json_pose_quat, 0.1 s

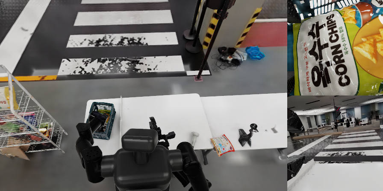R 405 -95 282, 94 21 -28, -30 8 -95, 46. L 442 408 16, 6 35 -93, -45 -83 -34, 94. Camera -190 -1 1524, 56 -4 -83, -8 -100 -1
{"right": {"position": [0.405, -0.095, 0.282], "rotation": [0.495, -0.586, 0.543, -0.343], "gripper": 0.046}, "left": {"position": [0.442, 0.408, 0.016], "rotation": [0.180, -0.956, 0.232, 0.013], "gripper": 0.094}}

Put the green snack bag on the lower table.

{"right": {"rotation": [0.494, -0.586, 0.543, -0.343]}, "left": {"position": [0.449, 0.409, 0.028], "rotation": [0.179, -0.955, 0.238, -0.003]}}
